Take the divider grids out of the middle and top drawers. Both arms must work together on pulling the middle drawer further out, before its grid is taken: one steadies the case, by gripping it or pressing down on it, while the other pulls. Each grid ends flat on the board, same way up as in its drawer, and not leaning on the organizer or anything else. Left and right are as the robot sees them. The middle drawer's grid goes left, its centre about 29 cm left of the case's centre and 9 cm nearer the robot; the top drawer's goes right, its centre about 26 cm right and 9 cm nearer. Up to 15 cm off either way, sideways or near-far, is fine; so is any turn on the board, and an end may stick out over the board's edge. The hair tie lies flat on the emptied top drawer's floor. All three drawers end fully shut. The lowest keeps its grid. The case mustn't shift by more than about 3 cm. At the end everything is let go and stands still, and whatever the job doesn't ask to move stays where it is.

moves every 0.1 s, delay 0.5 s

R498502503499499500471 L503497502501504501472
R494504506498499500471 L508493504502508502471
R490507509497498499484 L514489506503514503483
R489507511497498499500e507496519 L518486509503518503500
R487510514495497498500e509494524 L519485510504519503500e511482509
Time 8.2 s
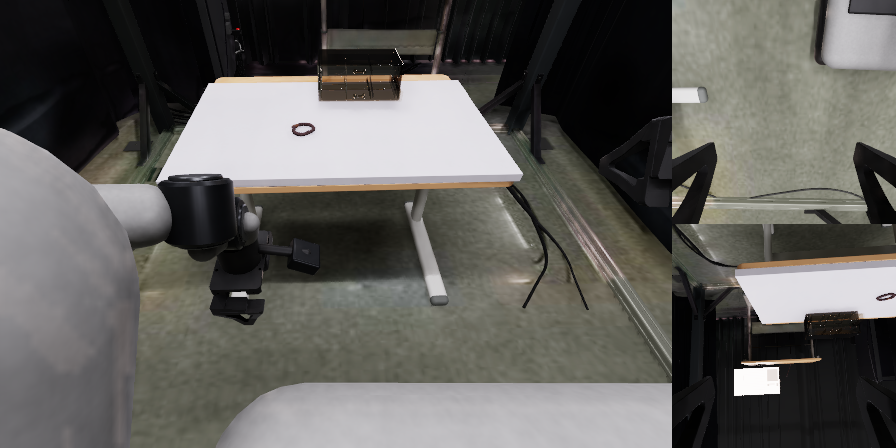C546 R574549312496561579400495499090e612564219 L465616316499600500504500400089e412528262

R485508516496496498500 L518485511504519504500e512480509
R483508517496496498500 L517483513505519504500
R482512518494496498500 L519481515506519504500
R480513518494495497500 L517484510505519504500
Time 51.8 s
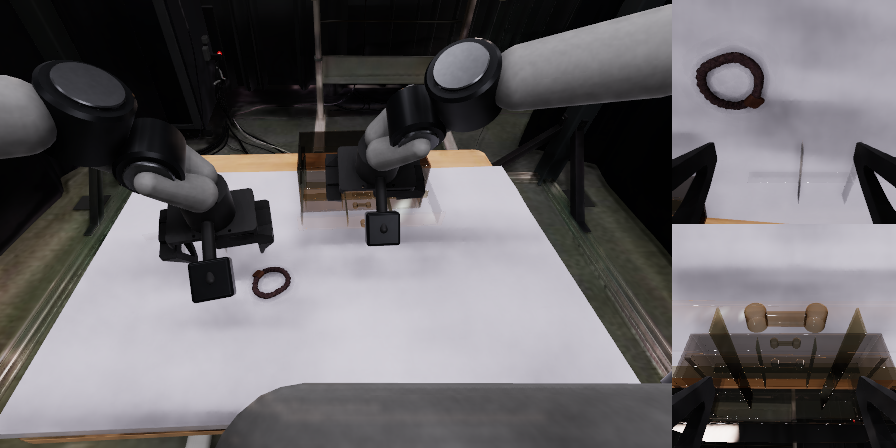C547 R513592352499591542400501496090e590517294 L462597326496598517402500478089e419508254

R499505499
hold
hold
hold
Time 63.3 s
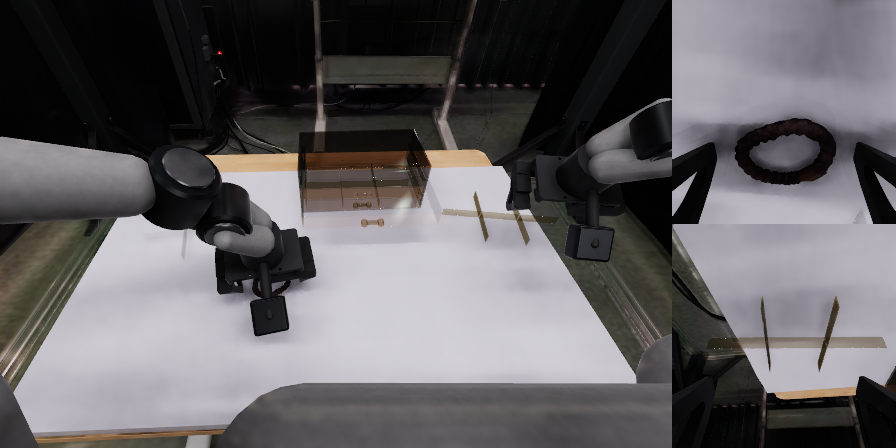C547 R580593346505591540401500512090e623546255 L474616326496598517402500478089e420516269

L500501499500500500490
L501501499499500500490
L501501498499500500490
L501501498499500500490
L500501498500500500490
L500501498500500500490
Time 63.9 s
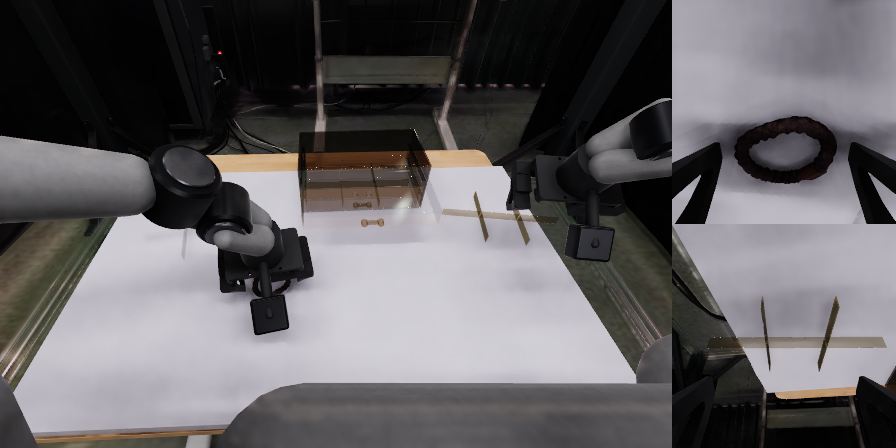C547 R580593346505591540401500512090e623545255 L474616326496598518402500478080e420516269

L500501498499500500490
L500490498499500500490
L500479498499500500495
L499461500500500501495
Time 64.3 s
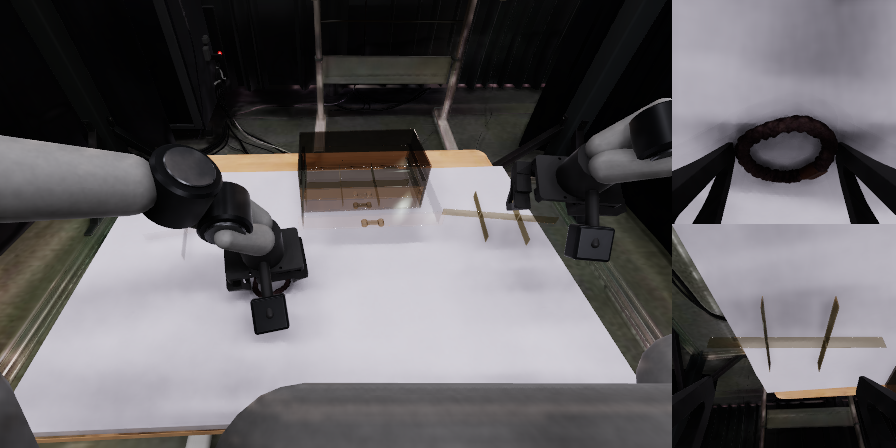C547 R580593346505591540401500512090e623545255 L474616326496598518402500478064e420516269

L498447504502500501495
L499439506503500501505
L498441503
L511453512
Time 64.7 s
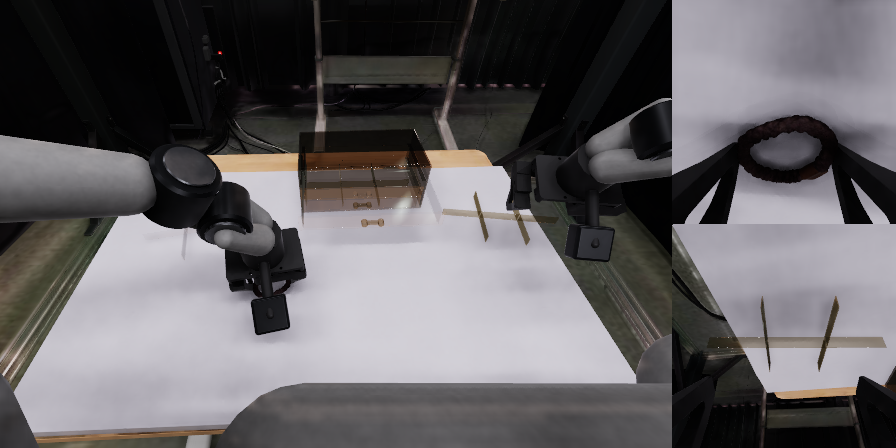C547 R580593346505591540401500512090e623545255 L475615325497599516403500478059e420515268

L523464523
L531481526
L530493524
L529499523
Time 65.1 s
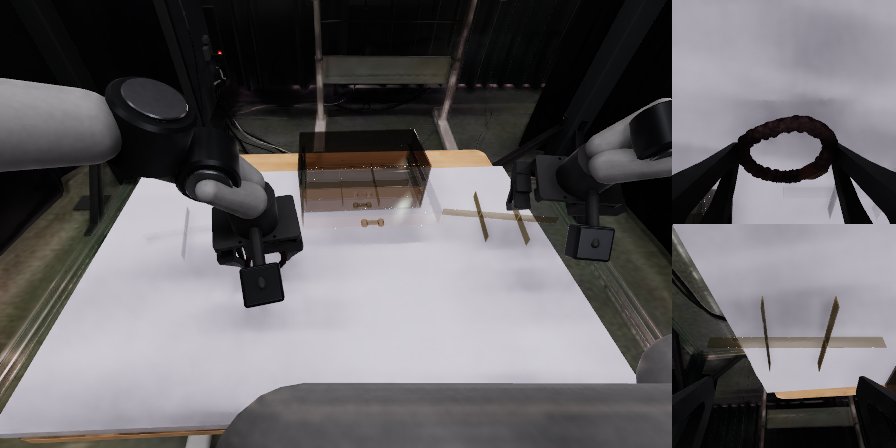C547 R580593346505591540401500512090e623545255 L475597325497599515403500477059e421509262

L529499523
L530498523500499500500
L529497523
L529498523
